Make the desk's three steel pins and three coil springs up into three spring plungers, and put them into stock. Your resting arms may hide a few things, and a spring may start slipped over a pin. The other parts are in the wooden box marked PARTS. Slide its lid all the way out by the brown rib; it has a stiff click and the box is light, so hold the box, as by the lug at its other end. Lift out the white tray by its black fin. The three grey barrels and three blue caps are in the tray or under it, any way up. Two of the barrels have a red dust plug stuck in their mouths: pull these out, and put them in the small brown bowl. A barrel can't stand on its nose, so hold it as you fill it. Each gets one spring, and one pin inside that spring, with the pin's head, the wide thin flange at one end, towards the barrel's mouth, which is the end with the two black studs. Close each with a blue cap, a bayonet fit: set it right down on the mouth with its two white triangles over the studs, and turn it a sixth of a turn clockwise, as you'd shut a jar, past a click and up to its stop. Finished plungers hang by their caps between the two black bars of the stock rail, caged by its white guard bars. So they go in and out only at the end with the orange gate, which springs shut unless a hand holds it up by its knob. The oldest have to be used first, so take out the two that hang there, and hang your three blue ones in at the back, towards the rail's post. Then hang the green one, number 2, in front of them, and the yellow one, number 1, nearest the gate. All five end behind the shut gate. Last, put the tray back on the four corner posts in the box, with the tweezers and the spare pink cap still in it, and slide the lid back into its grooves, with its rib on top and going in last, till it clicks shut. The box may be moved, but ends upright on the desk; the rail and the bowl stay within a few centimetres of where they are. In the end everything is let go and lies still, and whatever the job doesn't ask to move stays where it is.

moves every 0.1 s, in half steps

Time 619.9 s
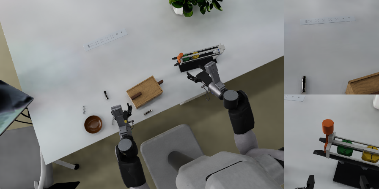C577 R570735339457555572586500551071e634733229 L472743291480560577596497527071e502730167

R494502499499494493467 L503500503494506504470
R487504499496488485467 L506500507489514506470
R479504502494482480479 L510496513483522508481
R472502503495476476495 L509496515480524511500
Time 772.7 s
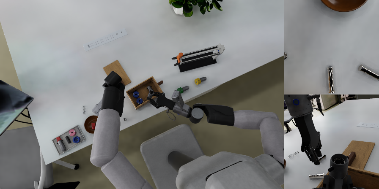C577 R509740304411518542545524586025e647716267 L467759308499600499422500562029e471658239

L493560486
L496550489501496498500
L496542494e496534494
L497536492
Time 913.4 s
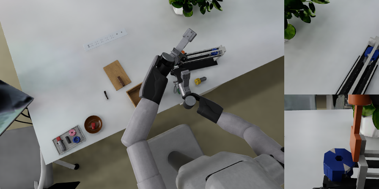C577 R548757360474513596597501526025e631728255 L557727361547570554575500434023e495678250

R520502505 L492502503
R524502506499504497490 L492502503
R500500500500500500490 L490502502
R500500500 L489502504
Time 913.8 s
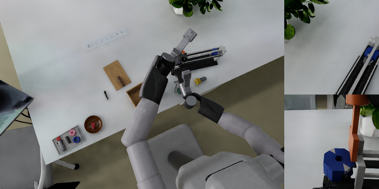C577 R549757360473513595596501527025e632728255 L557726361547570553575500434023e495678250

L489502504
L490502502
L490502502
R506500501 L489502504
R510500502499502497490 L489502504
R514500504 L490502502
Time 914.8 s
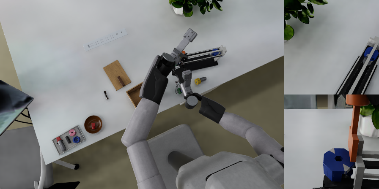C577 R550757360473514595596500527025e633728255 L558726361548570553575500433023e495678250

R520500509501506498490 L487502505
R520500509 L485504504
R500500500500500500490 L485504504
L484504506
L484504506
L485504504
L485502504
L485502504
R508500501 L485502504
R512500503500504500490 L485504504
R518500504 L485504504
R522500505500508500490 L485502504
R522500505500508500490 L484502506
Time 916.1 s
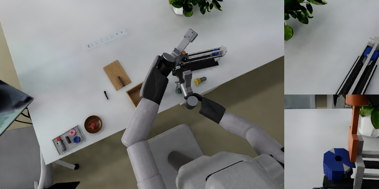C577 R550757359473514595596500527025e634728255 L558726360548570553574500433023e495678250

R519500506 L482502507
R516500507 L482504507
R516500507 L480504506
R516500507 L480502506
R516500507 L480502506
R516500507 L480504506
R516500507 L480504506
R516500507 L480502506
R536500512 L480502506
R554500517 L480504506
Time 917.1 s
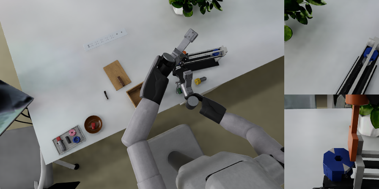C577 R551757359473514595596501528025e635727254 L559726360549570553574499433023e496678250

R579500524501506498490 L479504508
R602502532501508498490 L473504507
R592500535501512498490 L465504510500496504490
R593494537503512497484 L459514513500494504490
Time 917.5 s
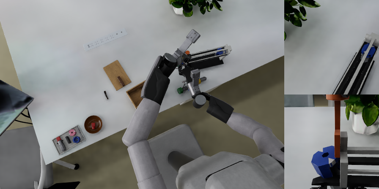C577 R561758361471515595596501529031e642725254 L562726359551569551572498431023e496678250

R596492536503510499482 L456520515500492504490
R589492536503512499482 L454520515499490506490
R500500500500500500481 L500500500500500500490
R500500500500500500481 L500500500
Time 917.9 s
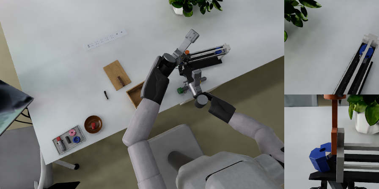C577 R561759360468515593595502532030e644725253 L561726360551568552573498431023e496679250

R517496510500504500482 L497500501
R511496509501504498482
R506498507500504500483 L496504500
R506498505 L496504500
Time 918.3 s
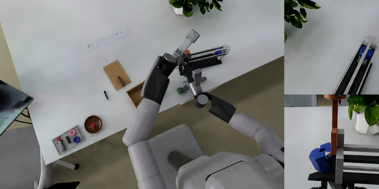C577 R561758360468515594595502532030e644725253 L562726360552568552572498431023e496679250

R506498505 L494504499
R506498505 L494504499
R506498505 L496504500
R506498505 L496504500
R506498505 L494504499
R506498505 L494504499
R506498505 L496504500
R506498505 L496504500
R506498505 L494504499
R506498505 L494504499
R506498505 L496504500
R506498505 L496504500
R506498505 L494504499
R506498505 L494504499
R506498505 L496504500
R506498505 L495504502
R506498505 L493504501
R506498505 L494504499
R506498505 L496504500
R506498505 L496504500
R506498505 L494504499
R506498505 L494504499
R506498505 L496504500
R506498505 L494504499
R506498505 L494504499
R506498505 L496504500
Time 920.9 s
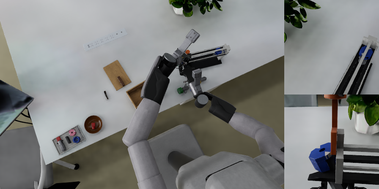C577 R561758360468515594595502532030e644725254 L562726360552568552572498431023e496679250

R506498505500502500514 L494504499
R506498505500502500510 L494504499
R506500505502502501506 L496504500
L496504500
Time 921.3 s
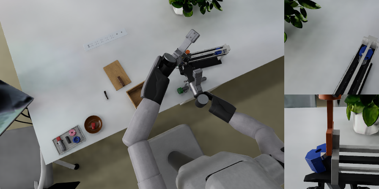C577 R562758361469515594595502531039e644725254 L562726360552568552572498431023e496679250

L496504500
L496504500
R497500501499502497500 L496504500
R493500501499504497500 L496504500
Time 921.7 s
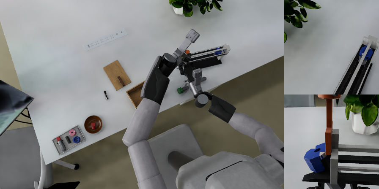C577 R562758361470515594595501530039e644725254 L562726360552568552572498431023e496679250

R489500500498506499500 L496504500
R485500500 L496504500
R483500499498504499500 L496504498
R484502497499506497500
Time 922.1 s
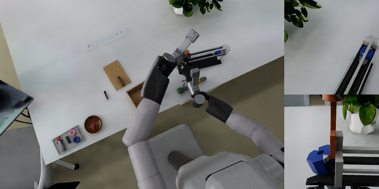C577 R561758362475516596597501525039e640726254 L561726360551568552573498431023e496679250

R482502496498506499500
R481504498496504498500
R486502498
R491500496
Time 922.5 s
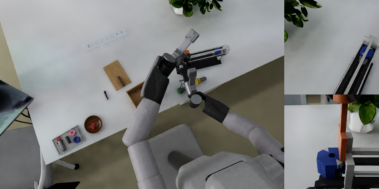C577 R558758362478517596597500522039e637727254 L561726360551568552573498431023e496679250

R497502497
R495502496
R495502496
R495502498
R495502498
R495502496
R497502497
R497502497
R495502496
R495502496
R495502498
R495502498
R497502497
R497502497
R495502496
R495502496
R495502496
R495502496
R497502497
hold
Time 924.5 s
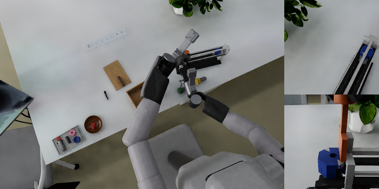C577 R558758362478517596597500522039e637727254 L561726360551569552573498431023e496679250

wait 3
R495502498
R493502497
R491500496
R490502498
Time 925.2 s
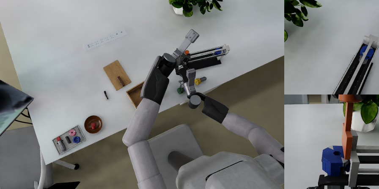C577 R557759361478517596597500523039e637727254 L561726360551569552573498431023e496679250

R494500499500498500473
R497500501500500500473
R502498501500500500483
R502498501500500500487
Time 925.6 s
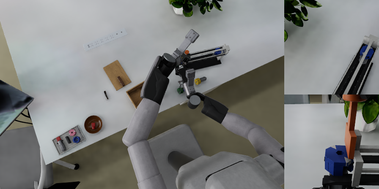C577 R556759360477518596597500523025e636727254 L561726360551569552573498431023e496679250

R499498502500500500487
R499498502500500500487
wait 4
R505500502
R509500504
R514500504
R518498504
R514498504
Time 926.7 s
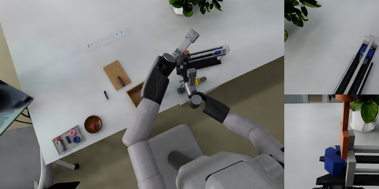C577 R558759361477518596597500524025e638727254 L561726360551569552573498431023e496679250

R514498504
R515498505
R514498504
R512498503
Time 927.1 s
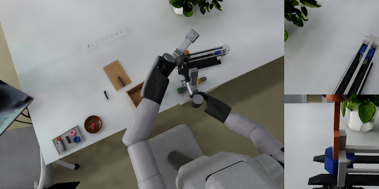C577 R560759362477518596597500524025e640726254 L561726360551569552573498431023e496679250

R514498504
R514498504
R514498504
R514498504
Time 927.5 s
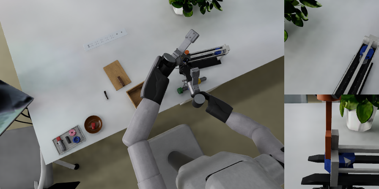C577 R562759362477518596597500524025e641726254 L561726360551569552573498431023e496679250

R514498504
R514498504
R515498505
R514498504
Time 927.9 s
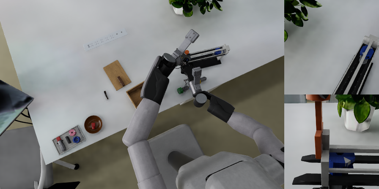C577 R565759363477518596597500524025e643725254 L561726360551569552573498431023e496679250

R506498501
hold
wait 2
R519498506
R535498509
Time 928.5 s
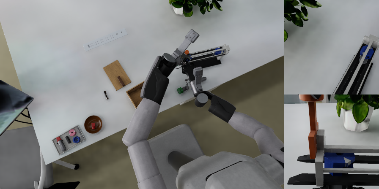C577 R567759363477518596597500524025e645724253 L561726360551569552573498431023e496679250

R555500514
R565500516
R573500517 L500512500
R571500517 L500526500
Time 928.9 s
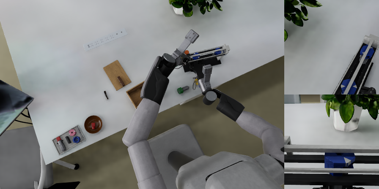C577 R580759366477518596597501524025e652721253 L561728360551568552573498431023e496679250

R571500517 L500532500
R571500517 L502528501
R571500517e530484487 L502516501500500500522
R571500517e526486485 L500506500500500500522
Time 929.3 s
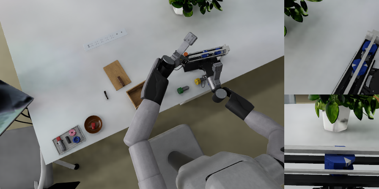C577 R593758369476518595597501524025e659717251 L561732360551569552573498432034e497681250

R548502510 L503500499500500500516
R530502507 L504500500
R524502506 L505500498
R520502505 L505500498
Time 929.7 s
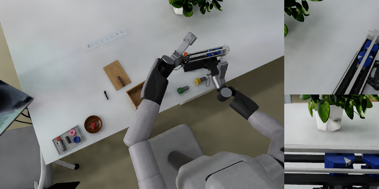C577 R599759371477518596597500524025e661716250 L560732360550569552573498432043e497681250

R510502502 L507498499
L507498499
L505498498
L507500499
L507500499
L500486489
L495472482
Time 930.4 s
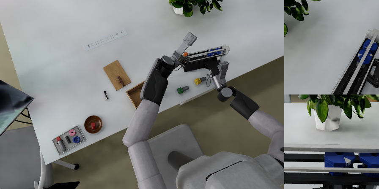C577 R600759371477518596597500524025e661715250 L560732359550569552573498432043e496681250

L496476489
L499478493
L500478489
L498476490e480484495
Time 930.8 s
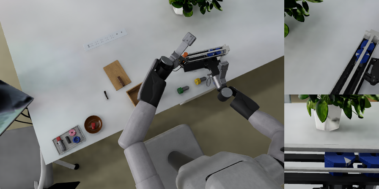C577 R600759371477518596597500523025e661715250 L558728357550569552573498432043e492680248

L499478493e482484496
L496482494
L499484493
L501484494
